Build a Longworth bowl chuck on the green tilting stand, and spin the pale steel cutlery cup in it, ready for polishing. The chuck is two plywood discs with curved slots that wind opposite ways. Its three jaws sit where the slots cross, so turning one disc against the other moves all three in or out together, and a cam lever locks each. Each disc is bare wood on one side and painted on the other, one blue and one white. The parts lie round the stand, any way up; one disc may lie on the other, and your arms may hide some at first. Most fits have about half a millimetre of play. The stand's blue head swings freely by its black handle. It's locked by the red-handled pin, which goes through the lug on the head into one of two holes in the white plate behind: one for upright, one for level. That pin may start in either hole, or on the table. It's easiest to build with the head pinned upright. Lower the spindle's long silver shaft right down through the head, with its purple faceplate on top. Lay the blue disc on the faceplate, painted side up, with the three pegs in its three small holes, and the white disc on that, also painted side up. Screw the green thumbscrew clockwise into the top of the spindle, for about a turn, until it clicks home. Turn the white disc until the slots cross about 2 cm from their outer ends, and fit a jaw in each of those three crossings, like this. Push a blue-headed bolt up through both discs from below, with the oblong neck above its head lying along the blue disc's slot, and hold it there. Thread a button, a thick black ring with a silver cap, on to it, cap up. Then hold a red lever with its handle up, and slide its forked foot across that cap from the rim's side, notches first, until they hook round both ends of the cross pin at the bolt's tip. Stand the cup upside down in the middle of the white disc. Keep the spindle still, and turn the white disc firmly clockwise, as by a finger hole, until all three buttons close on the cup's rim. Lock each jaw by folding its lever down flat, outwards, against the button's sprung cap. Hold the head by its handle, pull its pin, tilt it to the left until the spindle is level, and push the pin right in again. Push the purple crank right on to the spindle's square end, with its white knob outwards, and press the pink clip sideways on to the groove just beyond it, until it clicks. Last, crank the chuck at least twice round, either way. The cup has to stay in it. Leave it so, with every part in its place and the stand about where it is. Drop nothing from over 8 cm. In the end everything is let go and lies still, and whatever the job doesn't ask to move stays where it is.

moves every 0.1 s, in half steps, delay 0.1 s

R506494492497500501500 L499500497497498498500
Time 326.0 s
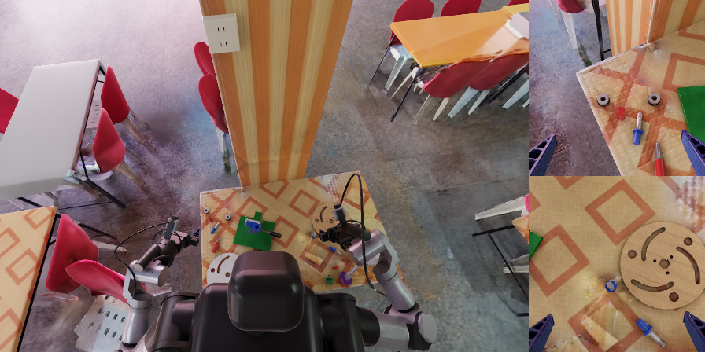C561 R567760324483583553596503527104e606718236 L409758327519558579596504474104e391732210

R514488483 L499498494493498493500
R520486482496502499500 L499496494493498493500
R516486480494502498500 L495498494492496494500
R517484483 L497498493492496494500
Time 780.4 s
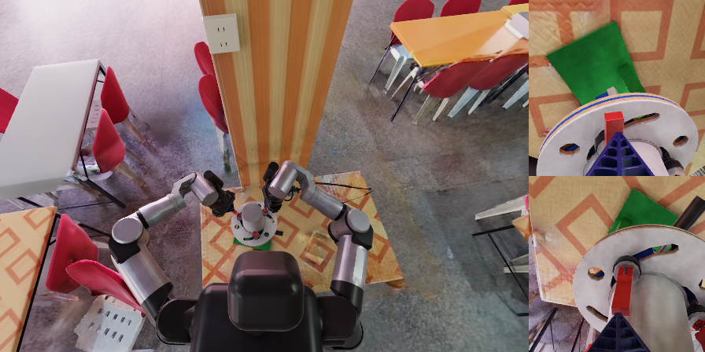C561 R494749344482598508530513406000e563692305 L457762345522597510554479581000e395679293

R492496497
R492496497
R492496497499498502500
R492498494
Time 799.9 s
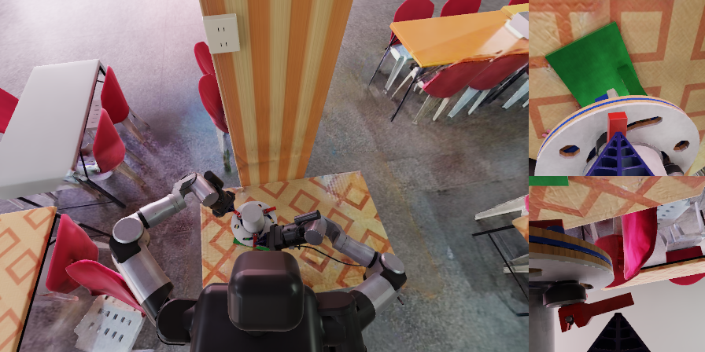C561 R484762306423563494497486401000e596719272 L456762344523597511554478581000e393679292

R523484494503502499500 L477472491508502498500
R523496494 L480490491510504500500
R525504493 L476500488512502501500
R521502495 L481500489510502500500
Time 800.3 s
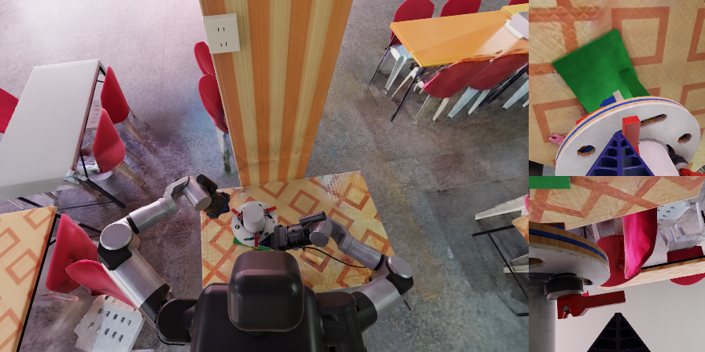C561 R489760305423563495496487401000e599717269 L450759343522596517555473579000e388676287

R522506496502502501540 L482504487509504501538
R524512497503504502540 L482506487512502501538
R527514497502504501528 L482508487512502501526
R527512497502502501508 L483508486512504501507
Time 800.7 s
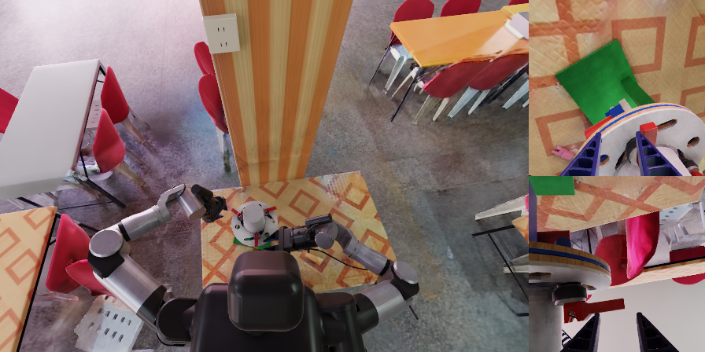C561 R493762304422562497494488401038e602716264 L446761340522595524557468576037e383675282

R523512499 L485506487510502500500
R523514502502502501500 L486506488510502500500
R525516503502504501500 L490506490510502500500
R528518502502504501500 L491508489510502500500
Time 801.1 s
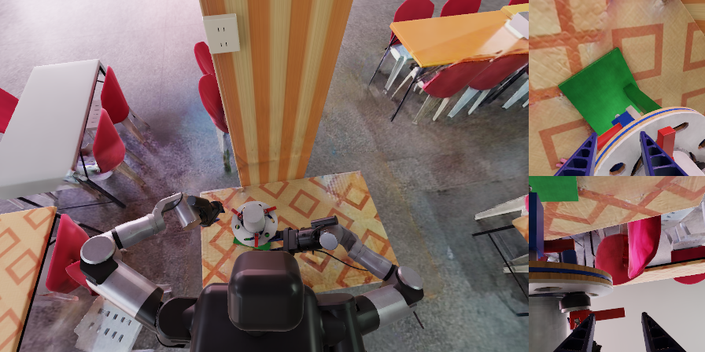C561 R498765304421562499493490401038e604715260 L443763338522593531558462572037e379675277

R526516501502504501500 L491508489510504500500
R527516504502504501500 L491506489510504500500
R525516503503502502500 L490506490510502500500
R525518503 L491506489509502501500
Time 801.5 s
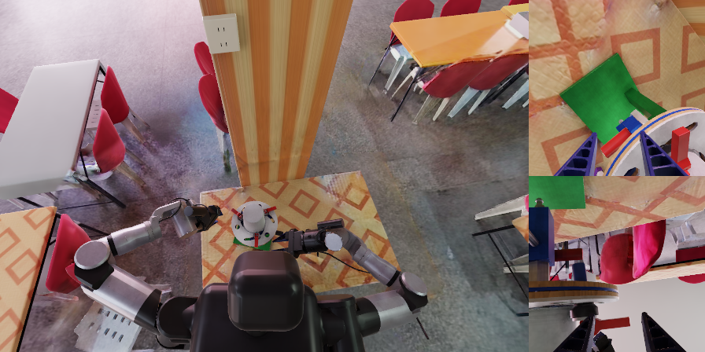C561 R503768305420560502491492401038e606715256 L441765336522590537560457567037e377674273

R524518504502504501500 L492506490509502501500
R523518509 L495506489510502500500
R523520509502504501500 L495508489510502500500
R520520509502504504500e496516481 L495508489510502500500
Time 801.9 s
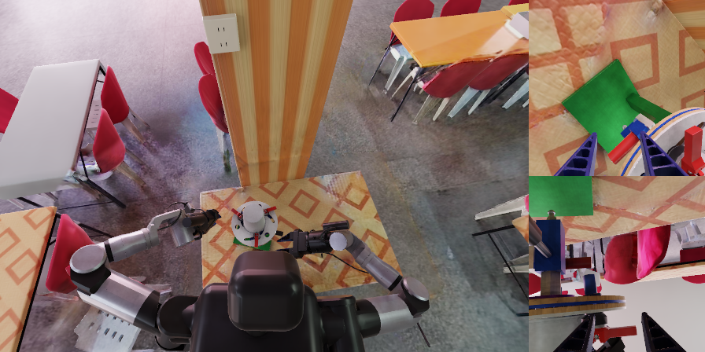C561 R508771306420559505489493401038e606716252 L439767334522587543562453563037e375675269

R522520508 L495506489510502500500
R523518509502504501500 L495506489509504501500
R523518509503504502500 L495506489509504501500
R514514505 L497504493506502499500
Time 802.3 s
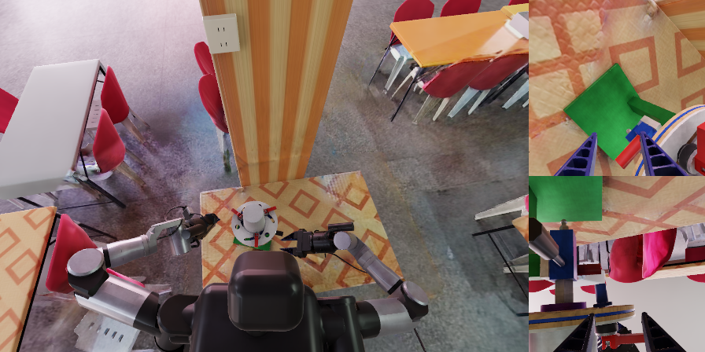C561 R512775308418557508487495401038e605719249 L437769332522584549563449558037e373675266

R512516508500504500500 L498504492506502499500
R513516514502504501500 L497504493510502500500
R515520517503504502500 L500506490510502500500
R515520517 L500508490510502500500
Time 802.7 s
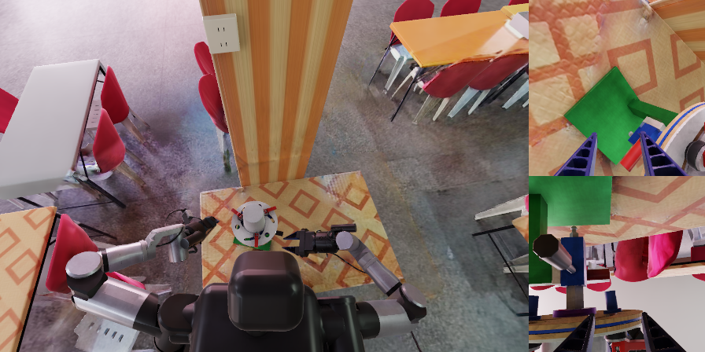C561 R514778311418556511485496401038e604721248 L437770331523581554564446554037e372676264

R514520515502504501500 L500506490510502500500
R513518516503504502500 L500506490509502501500
R514520515503504502500 L498506492509502501500
R510514510 L501502496507502500500
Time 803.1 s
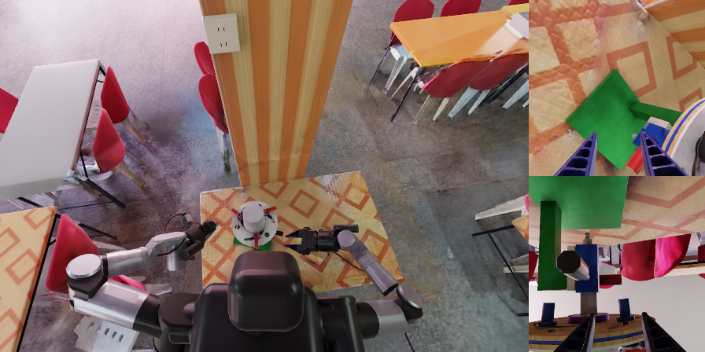C561 R517782314418555514482498402038e602724248 L436772329523577559566443550037e371678262

R505514513502502501500 L502502494507502500500
R502516521502502504500 L502502497510502500500
R503516524 L503506492510502500500
R503518524502504501500 L505506493510502500500
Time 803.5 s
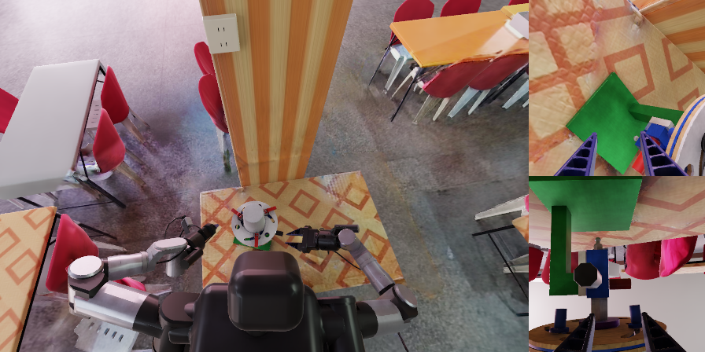C561 R518785319417553516480499402038e599727250 L436774328523573564567440544037e370681261

R501518523 L506506492508502498500
R501518520502502501500 L505506493510502500500
R501516523503502502500 L505506493510502500500
R501512513 L505504493506502499500
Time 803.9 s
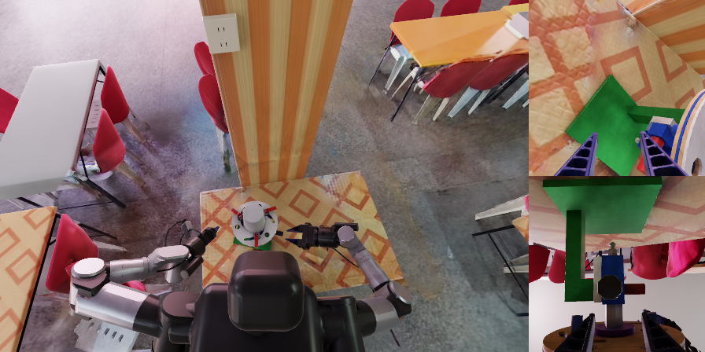C561 R518788323417552519478500402038e597729252 L436775326524569568567437539037e370684260

R501506503 L507508493512504501500
L514512490520506502500
L513522482519504501500
L505516486512502501500
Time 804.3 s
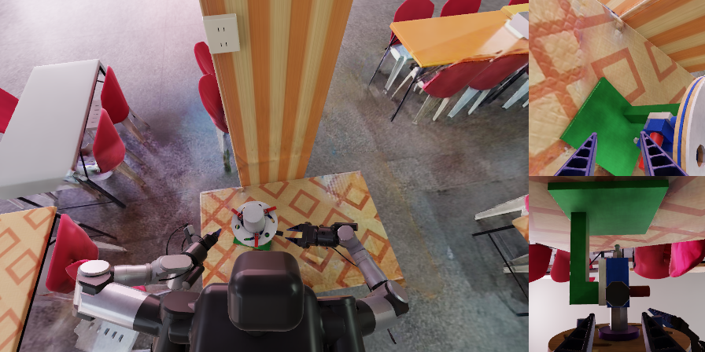C561 R518789324417552519478500402038e596730252 L439777324527560575569434529037e370691259

L508514488512502501500
L515514493518504503500
L517522485516504501500
L514516490516502501500
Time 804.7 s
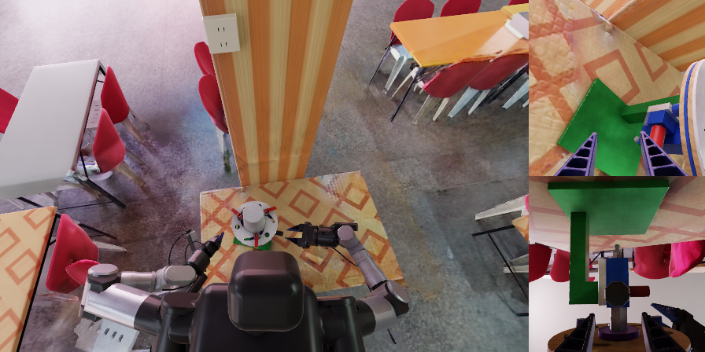C561 R518789324417552519478500402038e596730252 L442780322528552581571432519037e371700257

L516516491514502500500
L520516492514502500500
L518516491515502503500
L520514492516504501500
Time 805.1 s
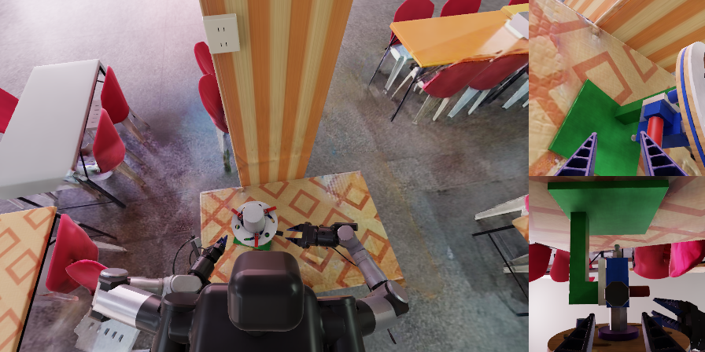C561 R518789324417552519478500402038e596730252 L446783320529542586572431510037e373709256

L515512496512504501500
L515512496510502502500
L521510498513502502500
L523512494512502501500
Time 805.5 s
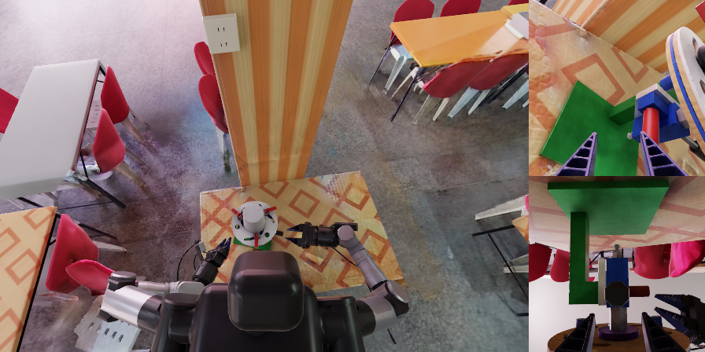C561 R518789324417552519478500402038e596730252 L451786318531534589572431501037e376717255

L519512496512502501500
L519510496512502501500
L518510498510502502500
L518508498509502501500
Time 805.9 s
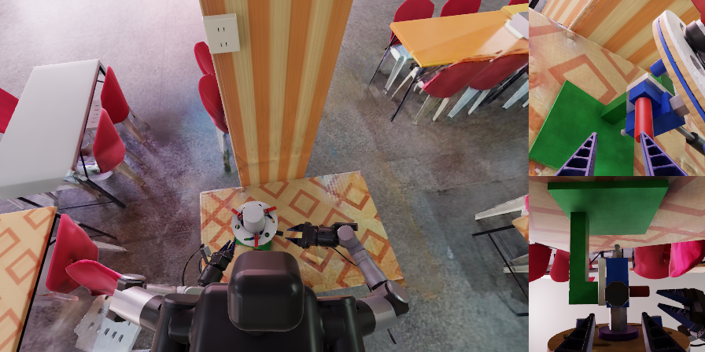C561 R518789324417552519478500402038e596730252 L455788317533527590573432494037e380724254

L517506500507502500500
L514504500504500501500
L513502502504500501500
L513502502506502499500
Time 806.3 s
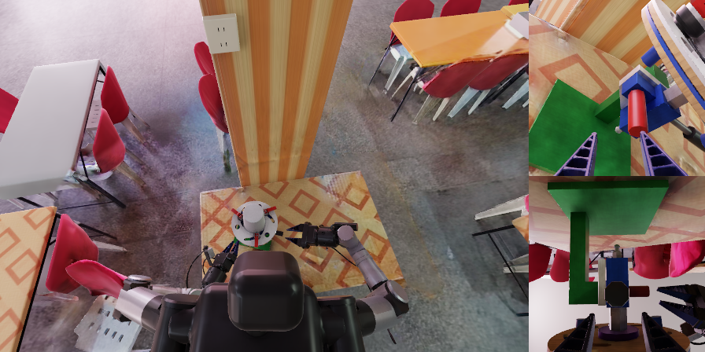C561 R518789324417552519478500402038e596730252 L459789317533524591573432491037e383728254

L510504502504502501500
L509504501504500501500
L509500501
L506502502504500501500
